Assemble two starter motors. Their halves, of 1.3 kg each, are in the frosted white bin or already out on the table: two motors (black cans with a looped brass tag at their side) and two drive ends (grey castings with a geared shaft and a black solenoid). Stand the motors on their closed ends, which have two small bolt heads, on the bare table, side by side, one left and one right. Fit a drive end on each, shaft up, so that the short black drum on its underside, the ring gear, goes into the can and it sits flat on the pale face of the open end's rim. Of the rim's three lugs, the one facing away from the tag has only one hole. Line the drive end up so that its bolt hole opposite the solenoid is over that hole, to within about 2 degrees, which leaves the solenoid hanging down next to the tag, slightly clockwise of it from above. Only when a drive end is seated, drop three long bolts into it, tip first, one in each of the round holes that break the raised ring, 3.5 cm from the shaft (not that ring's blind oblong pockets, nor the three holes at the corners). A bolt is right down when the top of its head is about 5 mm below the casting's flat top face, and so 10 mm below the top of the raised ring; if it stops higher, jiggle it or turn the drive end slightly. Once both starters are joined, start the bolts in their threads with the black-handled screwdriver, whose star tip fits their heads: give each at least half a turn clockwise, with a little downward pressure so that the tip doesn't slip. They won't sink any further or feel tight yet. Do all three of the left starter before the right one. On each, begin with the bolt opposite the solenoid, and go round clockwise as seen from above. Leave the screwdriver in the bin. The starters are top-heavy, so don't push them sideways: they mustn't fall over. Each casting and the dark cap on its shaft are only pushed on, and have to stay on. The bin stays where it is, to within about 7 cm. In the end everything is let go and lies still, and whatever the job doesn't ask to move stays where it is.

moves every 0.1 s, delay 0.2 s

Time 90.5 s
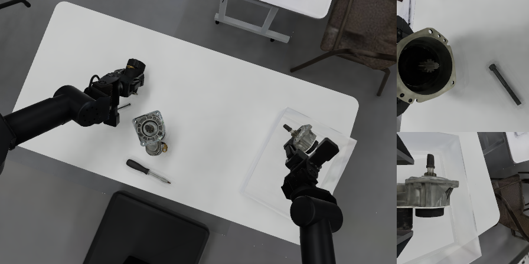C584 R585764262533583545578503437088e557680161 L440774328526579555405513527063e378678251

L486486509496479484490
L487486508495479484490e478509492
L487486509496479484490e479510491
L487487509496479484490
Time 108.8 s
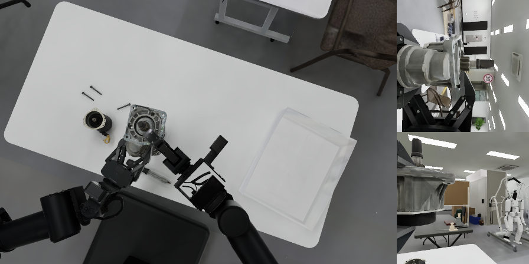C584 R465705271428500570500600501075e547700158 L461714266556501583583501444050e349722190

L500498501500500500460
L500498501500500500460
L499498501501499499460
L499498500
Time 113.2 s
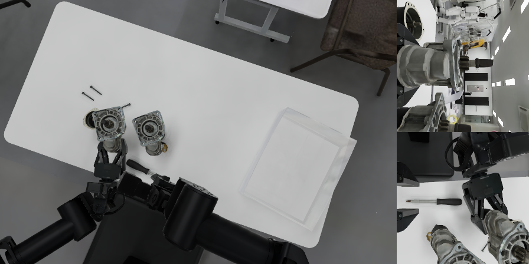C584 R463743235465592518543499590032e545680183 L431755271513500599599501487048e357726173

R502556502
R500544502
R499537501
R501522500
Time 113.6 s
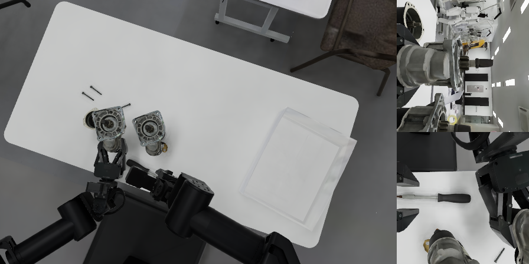C584 R463765238465592517543499590032e542686183 L431755271513500599599500487048e357726173

R503512498
R504506500
R504506500
R504506500
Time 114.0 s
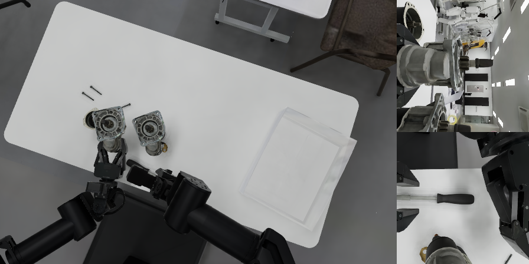C584 R462771238465592517543500590032e540689183 L431755271513500599599500487048e357726173

R504506500
R503504500
R502502500
hold
hold
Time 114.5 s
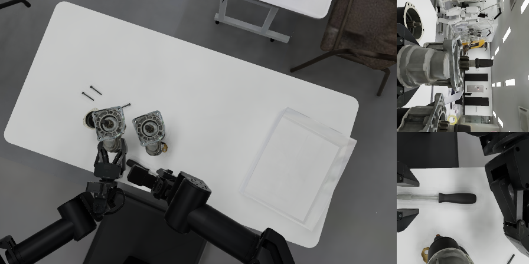C584 R463772238466593517544500590032e540689183 L431755271513500599599500487048e357726173

hold
L490500503
L480499506
L473499508
L473499508
L473499508
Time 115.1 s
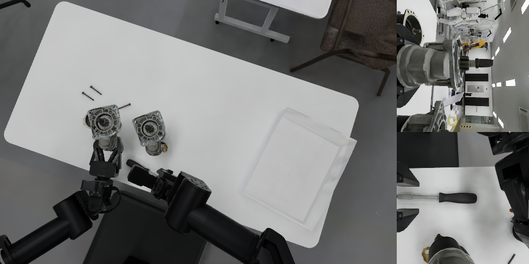C584 R463772238466593517544499590032e540689183 L426755273513500599599500487048e354725174

L473499508
L477503507
L481508505
L489512502e504502496
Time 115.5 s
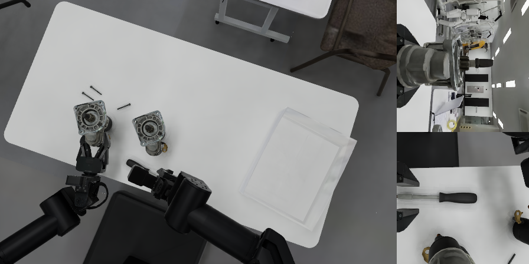C584 R463772238466593517544499590032e540689183 L416755276513500599599500487048e348722174

L494512501e507504496
L498506500
L498502501
L499499501
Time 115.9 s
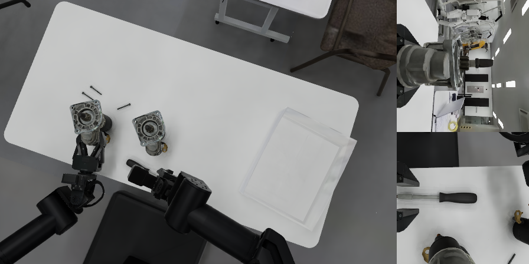C584 R463772238466593517544499590032e540689183 L412759277513500599599500487048e348722174

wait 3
L499501501
L500503501
L500505501
L501504500
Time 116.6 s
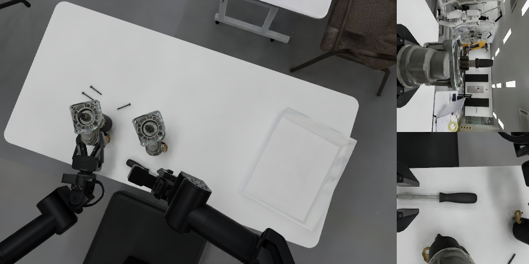C584 R463772238466593517544499590032e540689183 L411759277513500599599500487048e349723174

L501506500
L501508500
L500507499
L501506499
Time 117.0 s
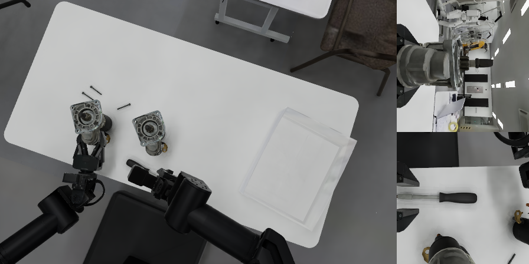C584 R463772238466593517544499590032e540689183 L411761278513500599599500487048e350723174

L501507499
L501506499
L501505499
L500505500
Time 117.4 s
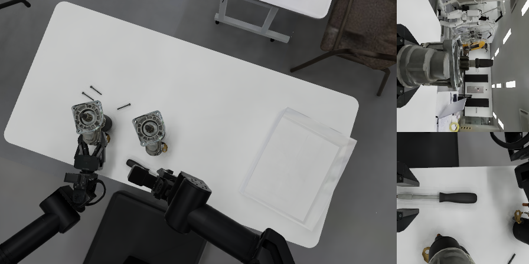C584 R463772238466593517544499590032e540689183 L411763277513500599599500487048e351724174

L500504499
L501503499
L501503499
L501503499
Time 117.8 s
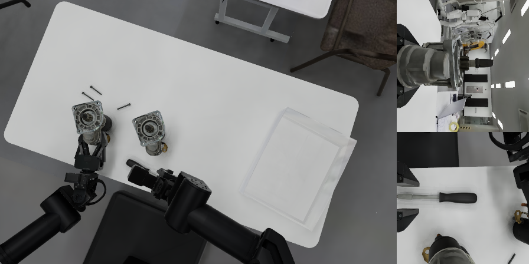C584 R463772238466593517544499590032e540689183 L411764278513499599599500487048e352724175

L501503499
L501503499
L500503499
L500503499
L500503499
L500503499500499500514
L500504499500499500506
L499505499500500500512
L498506499499500501506
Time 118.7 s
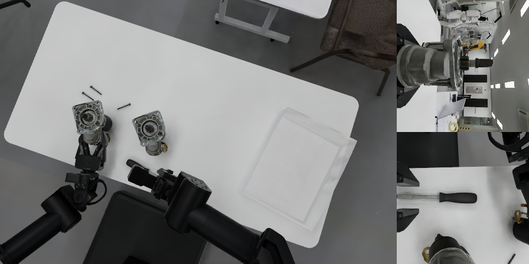C584 R463772238466593517544499590032e540689183 L412764278513499599599500487052e353725175

L498507494499500501507
L498506490
L497507481
L496506476
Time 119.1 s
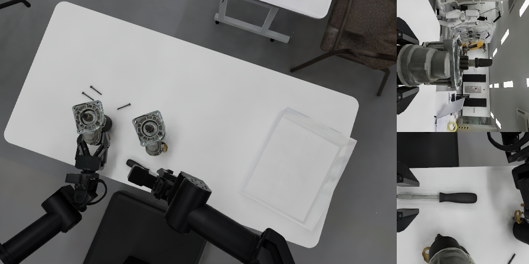C584 R463772238466593517544499590032e540689183 L412764277513498599599500487061e353725174

L495506470
L494505468
L493490467
L492473468
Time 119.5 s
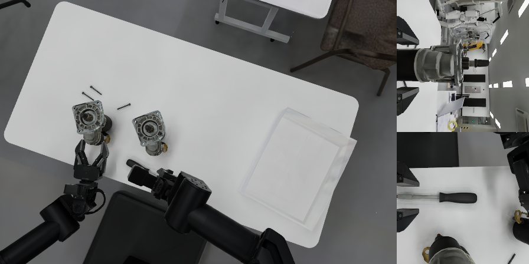C584 R463772238466593517544499590032e540689183 L411764268513497599599500487062e350723169

L492454483499500501490
L492443498499500501490e469474486
L491436511500500500485e473477493
L490439516499499500490
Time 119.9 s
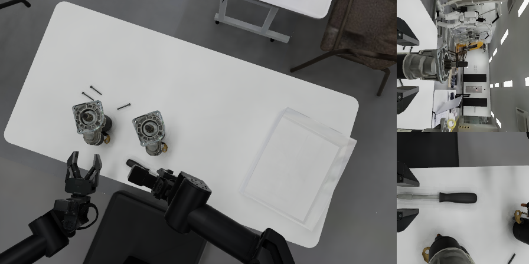C584 R463772238466593517544499590032e540689183 L409749260513498599599500487058e340715164

L488448531500500500487
L485457544500500501491
L484474548495496499487
L485486545491493495491
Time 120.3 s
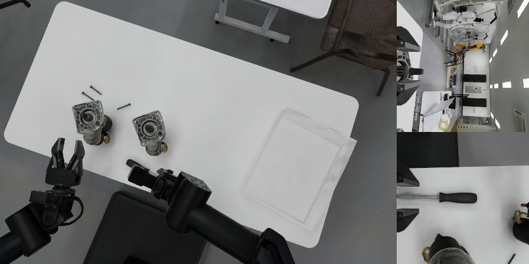C584 R463772238466593517544499590032e540689183 L405726270513500599599499487042e331709166

L485495544485490492487
L484497546481487491491
L486499545480485490491e532527536
L487503544479485489495e539526541
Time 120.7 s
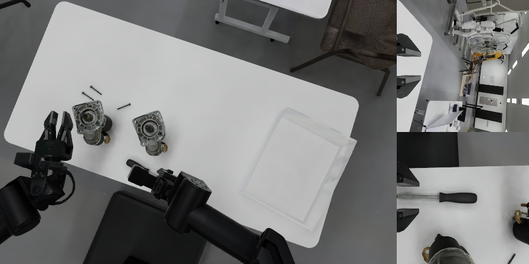C584 R463772238466593517544499590032e540689183 L399724288503520598599490499027e333712177

L488512539479485488500
L488517535479484488500
L492527527477484488500
L494530522477485488500
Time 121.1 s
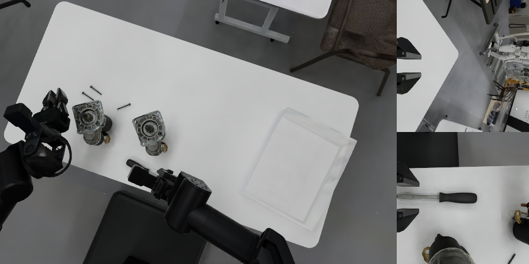C584 R463772238466593517544499590032e540689183 L395729303489552585594479525021e347720193

L496535515476486488500
L496538511476485488500
L498541509476485488500
L499542508475485488500
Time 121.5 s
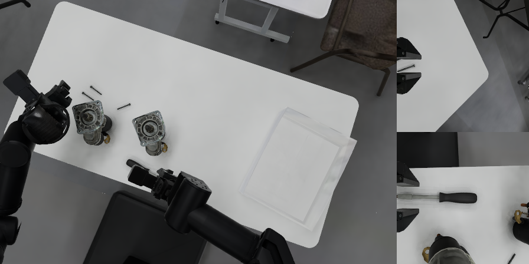C584 R463772238466593517544499590032e540689183 L392743310485580558582478552021e360721207

L499544507475486489500e475463544
L485550507474486494500
L493547506478487492500
L499542506481489492500
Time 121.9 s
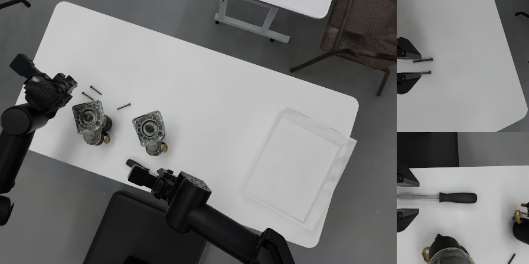C584 R463772238466593517544499590032e540689183 L392760313492597524565487574021e360713222

L501536504488494495500
L502529502494497498500
L501518499497499499500
L501508497e499497503
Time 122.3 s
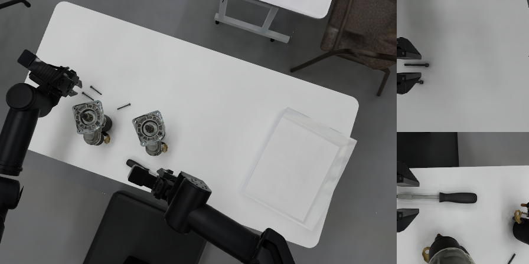C584 R463772238466593517544499590032e540689183 L391776315499600503555498584021e369707232

L501503498
L497503498
L499503498
L499503497
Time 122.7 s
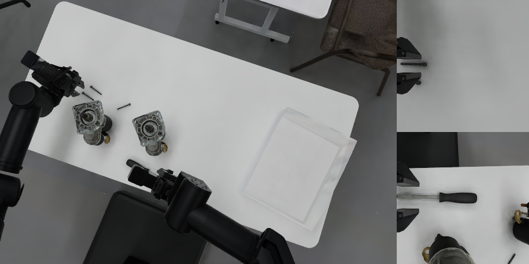C584 R463772238466593517544499590032e540689183 L391778315500600501554499584021e370705234

L500502498
L500502498
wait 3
L499509499
L499518499499502501500
L499519499
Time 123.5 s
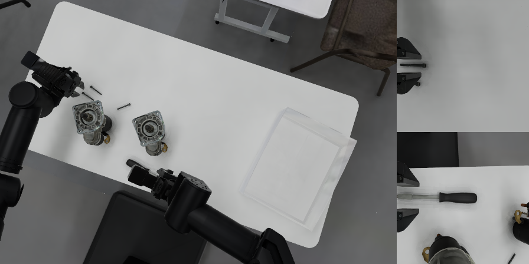C584 R463772238466593517544499590032e540689183 L391779315500600501554499584021e370705234

L501514501
L500510501
L501508501
L501505502
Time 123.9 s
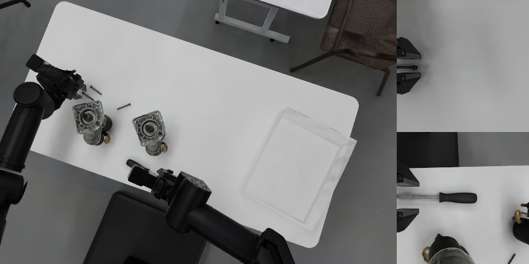C584 R463772238466593517544499590032e540689183 L390787314499600500555501583021e373704236

L501503501
L501502501
L501502501
hold
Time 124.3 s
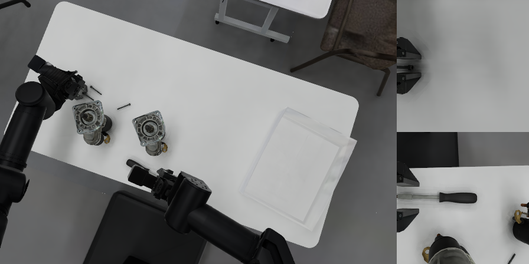C584 R463772238466593517544499590032e540689183 L390789315499600500555501583021e374703237

hold
L501500500500501500480
L501500500500501500480
L500500500500500500490
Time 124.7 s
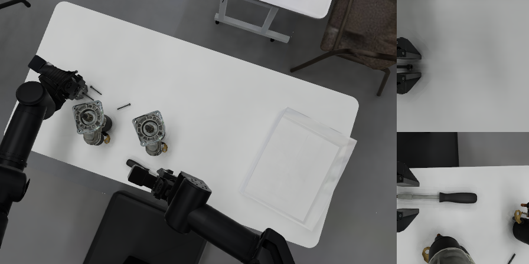C584 R463772238466593517544499590032e540689183 L390789315499600500556501583016e375702238

L500500500500500500494
L500500500500500500494
L500500500500500500494
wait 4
L500484500501502501494
L500467499502504503494
L499456500507510507494
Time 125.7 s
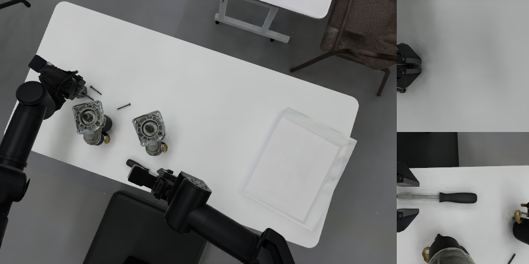C584 R463772238466593517544499590032e540689183 L391788315499600499556501583008e374703237

L499454498510516511494
L500452497513519513494
L500451497515522514494
L500452496516523513494
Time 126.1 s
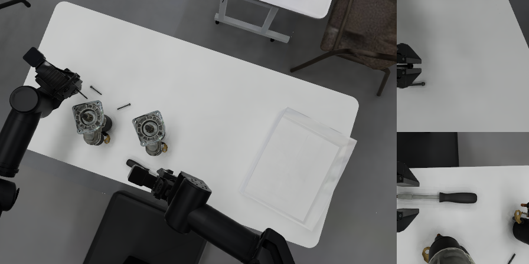C584 R463772238466593517544499590032e540689183 L391773315490599508567501574008e366707231

L500454496517522512494e459484491
L500455496518522511494e457479491
L500455496519523510494
L501453495520522508494
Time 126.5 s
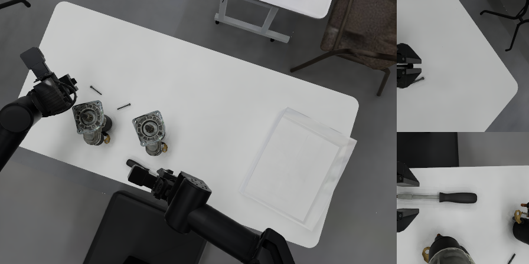C584 R463772238466593517544499590032e540689183 L392750314480589540589499546008e350704226

L500451495520522506494
L504452489519521504494
L506455482518518504494
L514471467512514502494
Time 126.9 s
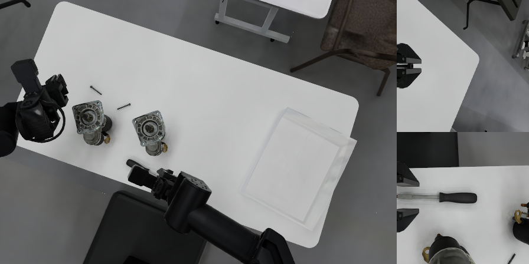C584 R463772238466593517544499590032e540689183 L394730313490571570599499515008e334694220

L520486456508510501494
L527505447503505501494
L529518442
L533523442
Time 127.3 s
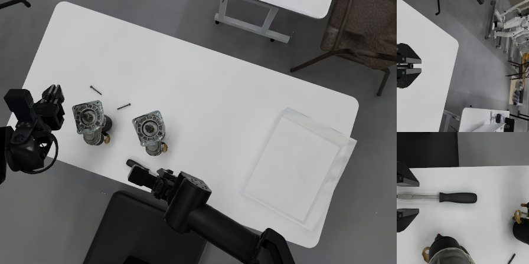C584 R463772238466593517544499590032e540689183 L400719300502557582600500498008e324686213

L531523444
L528520450
L524518456
L519513466
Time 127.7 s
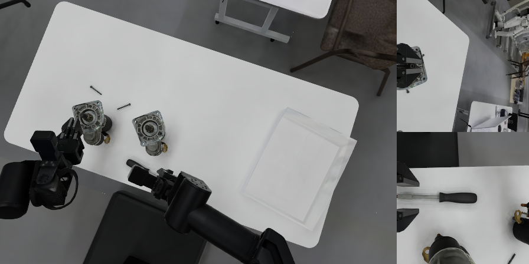C584 R463772238466593517544499590032e540689183 L411726278502557582600501497008e328697208

L515511472
L508506484
L503503493e503507492
Le501504494
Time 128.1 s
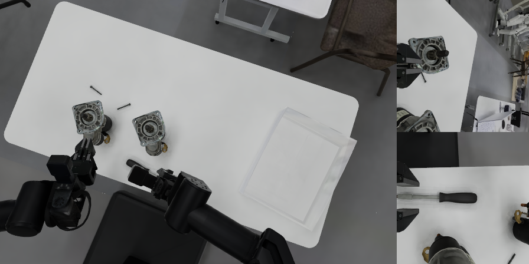C584 R463772238466593517544499590032e540689183 L418731265503557582600500497008e333706203

hold
hold
hold
hold
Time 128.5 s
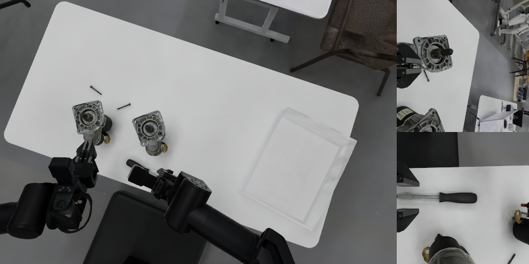C584 R463772238466593517544499590032e540689183 L419732264503558581600500497008e334708201

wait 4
L501500508508501500494
L501500516516501500494
L499505514518500500494
L500506513520500499494e506514474
L501507513521500500494e510517473
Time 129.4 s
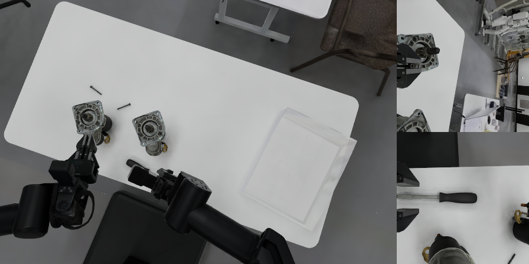C584 R463772238466593517544499590032e540689183 L419729270504542591600500496008e334708199

L498509514521499500494
L500508515518499499494
L501508516515499500494
L501510514508500500494
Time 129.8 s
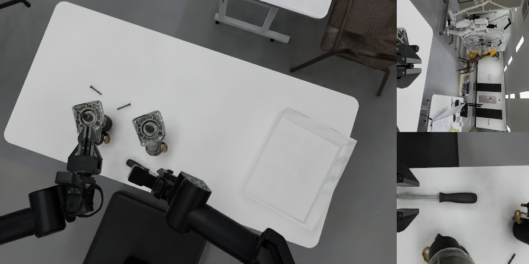C584 R463772238466593517544499590032e540689183 L419729276504510599600500496008e337714191

L501515511
L501509506
L501503502
hold
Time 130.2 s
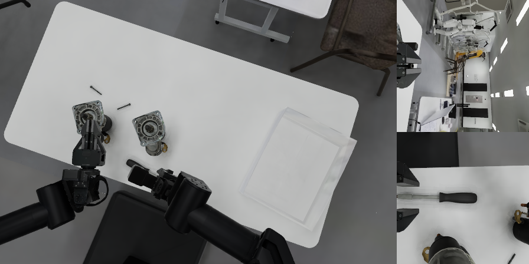C584 R463772238466593517544499590032e540689183 L419733281504500600600501496008e341717191

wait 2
L500504499
L500507499
L500507499
L500506499
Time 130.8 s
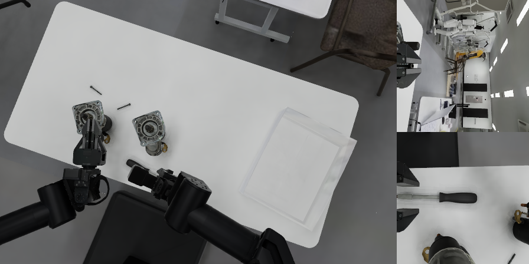C584 R463772238466593517544499590032e540689183 L419734282504500600600500496008e341717191

L500507500
L500507500
L500507499
L500506499
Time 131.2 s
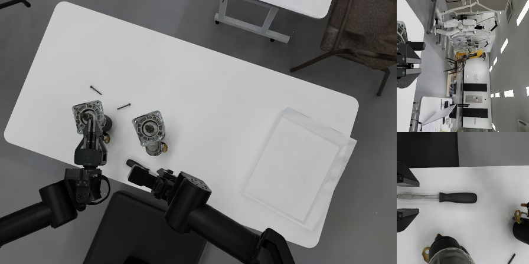C584 R463772238466593517544499590032e540689183 L419737282504500600600500496008e342718191

L501506500
L501509500
L500510499
L500506499
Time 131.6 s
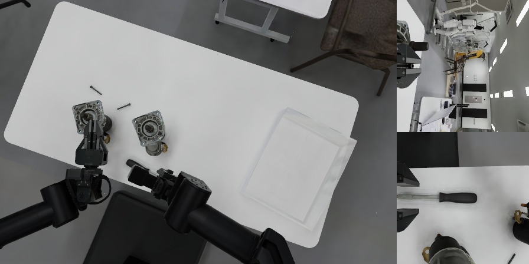C584 R463772238466593517544499590032e540689183 L420738282504499600600500496008e343718190

L500506499
L500507499
L500506500
L500502500
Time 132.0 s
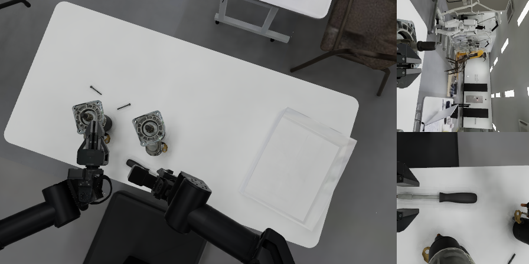C584 R463772238466593517544499590032e540689183 L419741282504500600600500496008e344719190

hold
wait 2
L500500500500500500514
L500500500500500500510
L500500500500500500508
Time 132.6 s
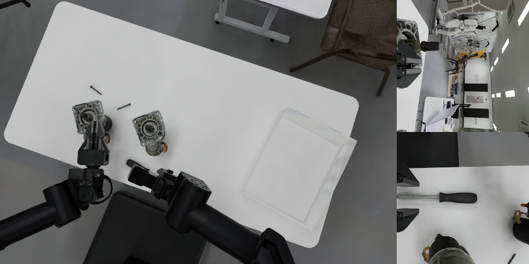C584 R463772238466593517544499590032e540689183 L419742282504500600600500496009e344719190

hold
hold
hold
hold
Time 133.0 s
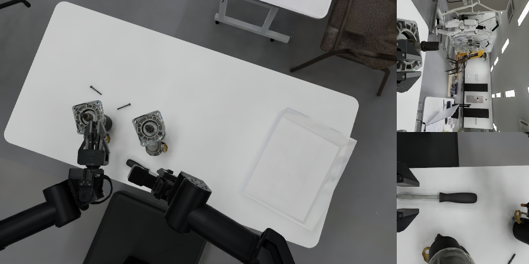C584 R463772238466593517544499590032e540689183 L419742282504500600600500496017e344719189

hold
L499492492
L497484484
L481479487495497497500
L466476495489494495500
L454472506485490493500
L449472512482488492500e469470500
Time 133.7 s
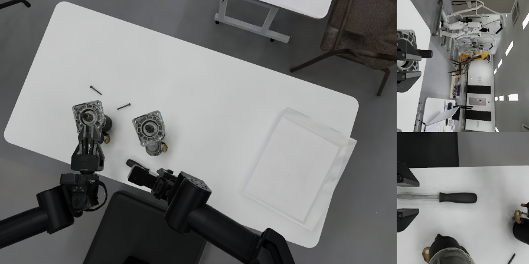C584 R463772238466593517544499590032e540689183 L415736278501506600600497499017e338715189

L448475518481488491500e474472502
L448479521481487490500
L459495529481486491500
L471509536480486491500
